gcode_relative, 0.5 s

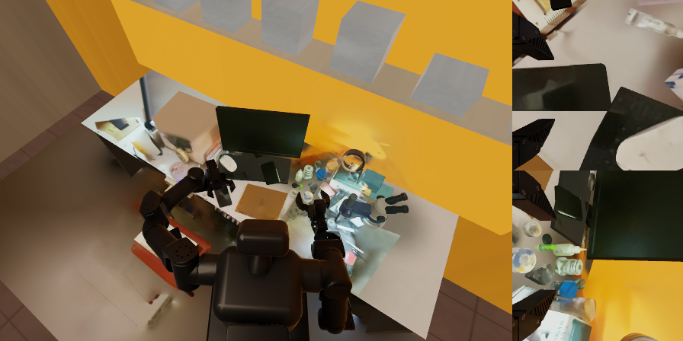R 476 -239 115, 94 13 -31, 14 -99 0, 108. L 492 224 8, 0 0 -100, 37 -93 0, 96. Camera -182 -6 1334, 53 3 -85, 4 -100 -1

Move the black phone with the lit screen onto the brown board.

T2 G91 G1 X-0.1 Y-0.4 Z-3.4 A0.0 B0.0 C0.0 S57.4
